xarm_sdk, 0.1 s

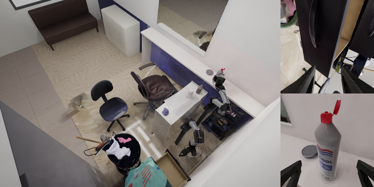R 161 -434 613, 43 -89 -15, -90 -43 -1, 89. L -204 545 165, 19 82 -54, -7 56 82, 40. Camera -263 1209 2139, 45 -35 -82, -61 -79 0
right.set_servo_cartesian([161.5, -433.7, 613.2, -177.4, -81.1, -66.9])
right.set_gripper_position(840)
left.set_servo_cartesian([-204.0, 545.1, 164.9, 123.2, 9.6, 173.2])
left.set_gripper_position(379)

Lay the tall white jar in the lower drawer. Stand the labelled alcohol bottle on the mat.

right.set_servo_cartesian([161.5, -433.6, 613.2, -177.3, -81.1, -66.9])
right.set_gripper_position(848)
left.set_servo_cartesian([-114.9, 518.3, 189.3, 137.1, 24.5, 167.9])
left.set_gripper_position(383)
